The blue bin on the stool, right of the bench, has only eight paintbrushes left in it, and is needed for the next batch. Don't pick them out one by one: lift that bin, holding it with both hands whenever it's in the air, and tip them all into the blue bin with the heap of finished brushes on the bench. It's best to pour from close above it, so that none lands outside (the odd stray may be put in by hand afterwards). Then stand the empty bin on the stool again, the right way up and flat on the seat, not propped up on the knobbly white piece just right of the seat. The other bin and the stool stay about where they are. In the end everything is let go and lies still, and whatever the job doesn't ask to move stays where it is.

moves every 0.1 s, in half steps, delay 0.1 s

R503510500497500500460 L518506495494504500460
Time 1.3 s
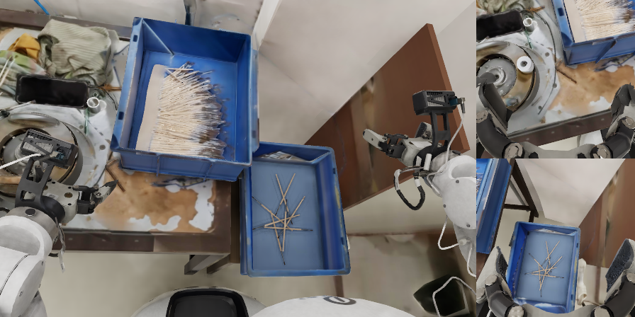C564 R618642333491561579599497514121e667640231 L465662306524555580595503469120e476653186

R504520501496500499460 L535512492489508498460
R508534500494502500460 L559512490484512496460
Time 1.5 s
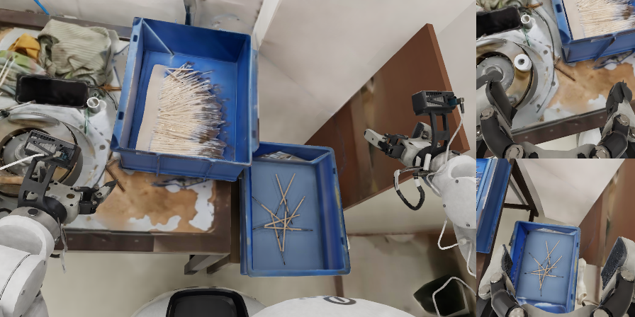C564 R618643333491562578599497514100e667640231 L467663305526557578595502468100e475653186

R510540498492502500460e521478489 L569512488481514496460
R510534498493502499467e525472494 L561508491486514498467
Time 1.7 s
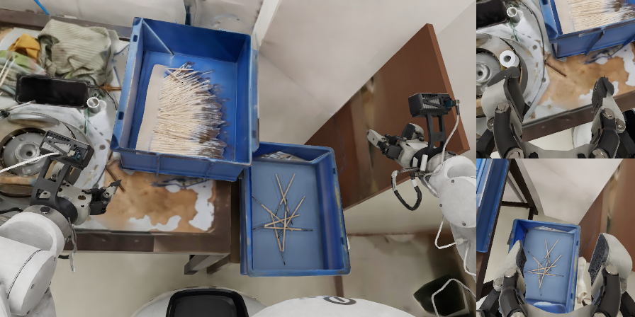C564 R619646333491563577599498514072e667640230 L473665304529562573593498464072e474653187

R514532500493502496481 L559508492486514498481
R510538498493502499494 L568510489484514496494e454490517
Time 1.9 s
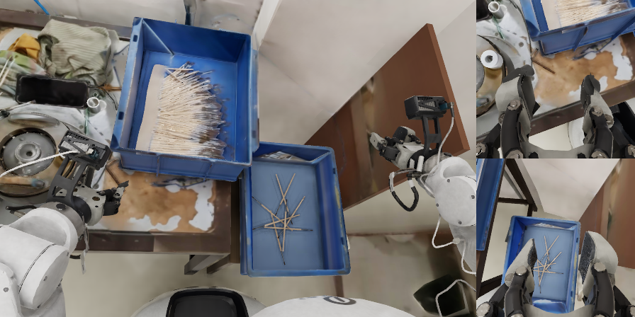C564 R620649333492565575599497513050e670637229 L478666303533566568591495460049e472653189

R510542498492500500500 L572510488484514496500e443486517
R510544498492500500500e510488493 L570514484483516498500
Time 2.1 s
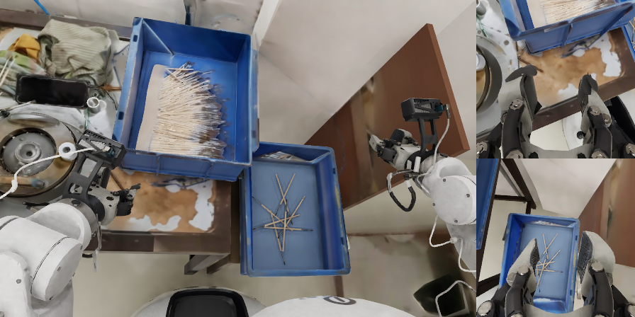C564 R621653333493567574599497512047e670637228 L485667302537569563590491457046e468652191

R513542498492502500500e510486495 L573514484483516498500
R514542497491502497500 L570512486484514496500e456490535
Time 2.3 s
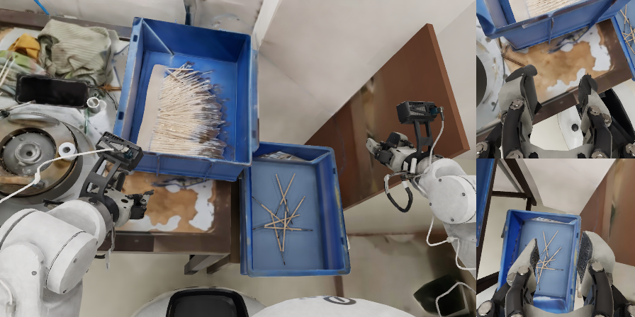C564 R622657333492569572599498512047e670637227 L492669300541572556587488453046e464651193

R511542497490502499500 L570514486486512498500e447486538
R511544497490502499500 L569518482484512499500
